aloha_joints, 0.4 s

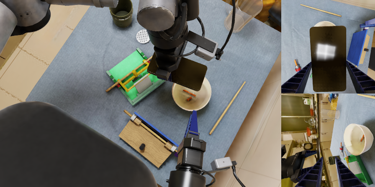R joints 41 -28 19 -136 -17 4 -9, 291 -154 210, 93 26 -28, -25 -12 -96, 30. L joints -82 35 -61 -83 90 77 105, 381 -40 228, -7 -36 -93, -98 -16 14, 83. Camera 167 -56 904, 14 9 -99, 52 -85 0
[-1.430, 0.614, -1.066, -1.446, 1.564, 1.350, 1.839, 0.80, 0.722, -0.483, 0.334, -2.378, -0.288, 0.076, -0.165, 0.29]

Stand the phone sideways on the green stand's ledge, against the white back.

[-1.487, 0.498, -1.056, -1.217, 1.609, 1.384, 2.039, 0.41, 0.597, -0.495, 0.366, -2.347, -0.311, 0.076, -0.147, 0.29]
